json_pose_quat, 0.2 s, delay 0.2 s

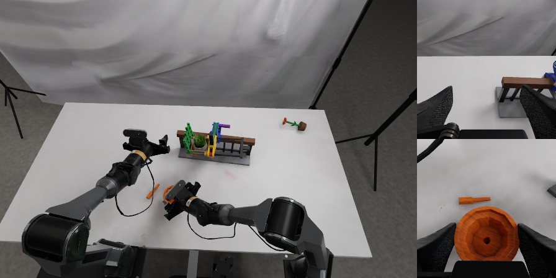R 220 163 74, 47 63 -62, 80 -60 1, 78. L 385 242 208, 90 -14 -41, -10 -99 11, 88. Camera -98 10 910, 57 4 -82, 6 -100 0
{"right": {"position": [0.220, 0.163, 0.074], "rotation": [0.193, -0.802, -0.406, -0.394], "gripper": 0.078}, "left": {"position": [0.385, 0.242, 0.208], "rotation": [0.073, 0.840, -0.016, 0.537], "gripper": 0.088}}

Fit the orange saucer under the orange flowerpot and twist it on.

{"right": {"position": [0.219, 0.162, 0.103], "rotation": [0.197, -0.803, -0.402, -0.393], "gripper": 0.064}, "left": {"position": [0.385, 0.242, 0.209], "rotation": [0.073, 0.840, -0.016, 0.538]}}
